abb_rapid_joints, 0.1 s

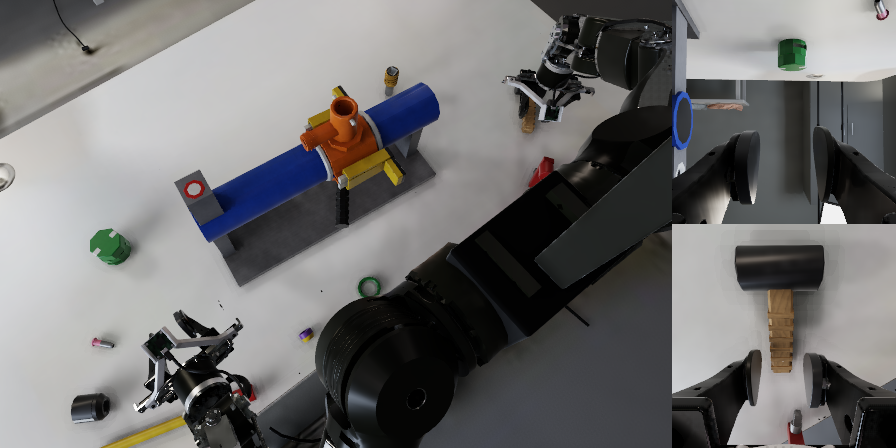R joints 42 58 -79 40 -66 16 58, 225 -453 31, -14 13 -98, -72 -70 1, 41. L joints 46 -46 -17 115 -46 13 7, 224 337 166, 90 10 -42, -11 99 0, 38. Camera -6 206 852, 30 -21 -93, -58 -82 0
T_ROB_R: MoveAbsJ [42.0,58.3,-78.9,39.6,-66.5,15.7,57.6], vmax, fine, tool0;
T_ROB_R: g_MoveTo 40.5;
T_ROB_L: MoveAbsJ [46.3,-45.6,-16.9,114.9,-46.4,12.7,7.4], vmax, fine, tool0;
T_ROB_L: g_MoveTo 37.8;

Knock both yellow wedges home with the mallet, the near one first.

T_ROB_R: MoveAbsJ [37.9,55.0,-71.8,35.9,-70.9,14.5,57.7], vmax, fine, tool0;
T_ROB_R: g_MoveTo 41.1;
T_ROB_L: g_MoveTo 38.9;
